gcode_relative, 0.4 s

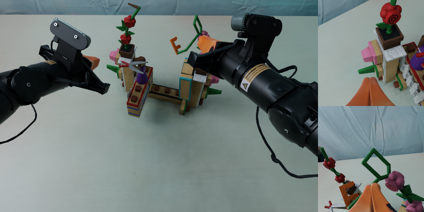R 345 -109 308, 84 44 -32, 29 -86 -42, 0. L 376 127 209, 70 -37 -61, -55 -83 -11, 0. Camera -11 -3 706, 48 -3 -88, -2 -100 2

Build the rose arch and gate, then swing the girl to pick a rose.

T1 G91 G1 X-0.1 Y-5.1 Z-8.5 A-7.0 B-10.5 C3.6 S0.0
T2 G91 G1 X12.8 Y-23.6 Z41.8 A5.5 B-7.7 C-8.1 S0.5
